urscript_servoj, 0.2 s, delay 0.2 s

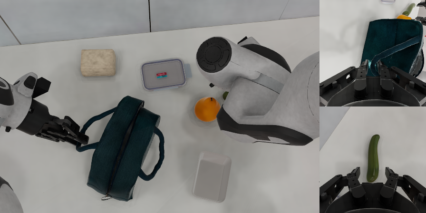R joints -16 10 21 -142 -56 147 74, 488 -240 93, 19 -37 -91, -90 -44 0, 64. L joints -9 9 19 -140 -43 112 9, 379 190 116, -27 -65 -71, -11 -71 70, 24. Camera 99 20 1017, 35 -4 -93, -11 -99 0
servoj([-0.2731, 0.1716, 0.3730, -2.4752, -0.9822, 2.5737, 1.2864]) # right
rq_move(63) # right
servoj([-0.1611, 0.1570, 0.3369, -2.4514, -0.7495, 1.9626, 0.1533]) # left
rq_move(182) # left

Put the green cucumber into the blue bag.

servoj([-0.2753, 0.2042, 0.3583, -2.4689, -1.0369, 2.5857, 1.3242]) # right
servoj([-0.1465, 0.1844, 0.3488, -2.4240, -0.7393, 1.9473, 0.1693]) # left
